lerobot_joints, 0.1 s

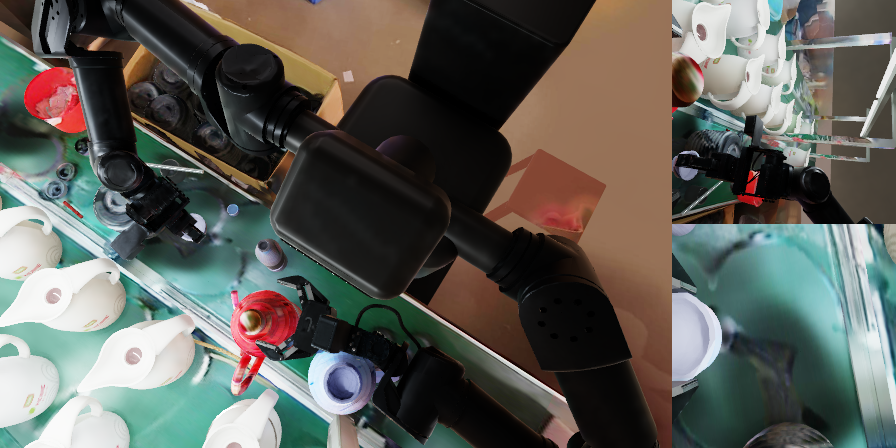R joints 80 -82 -40 -120 -120 40 -43, 188 -400 149, 0 0 -100, -15 -99 0, 64. L joints -50 55 -91 -146 52 11 17, 232 -87 386, 27 -94 -20, -96 -28 2, 101. Camera 192 37 1076, -22 -15 -96, -56 83 0
{"right_j1.pos": 79.6, "right_j2.pos": -81.8, "right_j3.pos": -39.5, "right_j4.pos": -120.2, "right_j5.pos": -120.0, "right_j6.pos": 39.9, "right_j7.pos": -43.1, "right_grip.pos": 60, "left_j1.pos": -49.7, "left_j2.pos": 55.4, "left_j3.pos": -91.5, "left_j4.pos": -145.8, "left_j5.pos": 51.8, "left_j6.pos": 10.7, "left_j7.pos": 17.0, "left_grip.pos": 94}

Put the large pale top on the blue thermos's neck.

{"right_j1.pos": 79.6, "right_j2.pos": -81.8, "right_j3.pos": -39.5, "right_j4.pos": -120.2, "right_j5.pos": -120.0, "right_j6.pos": 39.9, "right_j7.pos": -43.1, "right_grip.pos": 21, "left_j1.pos": -51.6, "left_j2.pos": 59.7, "left_j3.pos": -94.2, "left_j4.pos": -148.0, "left_j5.pos": 48.9, "left_j6.pos": 5.1, "left_j7.pos": 11.4, "left_grip.pos": 94}
